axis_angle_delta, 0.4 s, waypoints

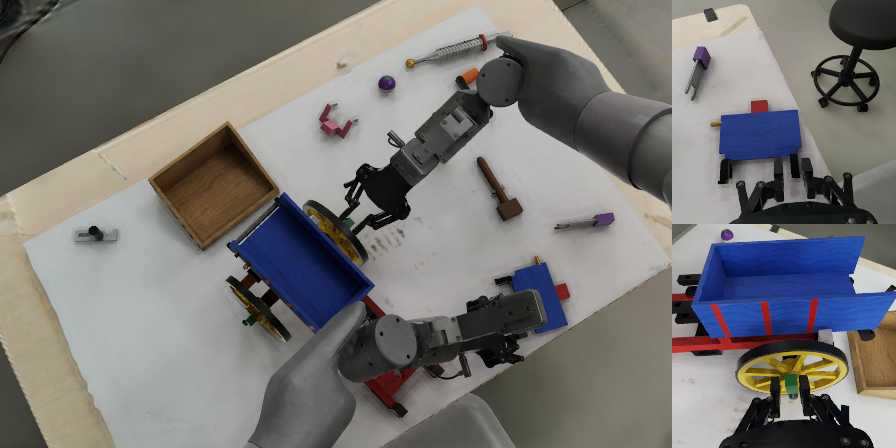R 453 -123 78, -11 87 -48, 93 26 26, 18. L 224 -233 34, -21 -77 -60, -96 28 -1, 18. Camera 189 64 1038, 27 -16 -95, -51 -86 0

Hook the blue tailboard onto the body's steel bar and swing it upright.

right position: 0.3 -2.2 1.3; rotation: 0.69 0.13 -0.71 0.1; gripper: 1.8
left position: -0.5 -0.9 -1.7; rotation: 0.03 0.99 0.16 0.3; gripper: 1.7
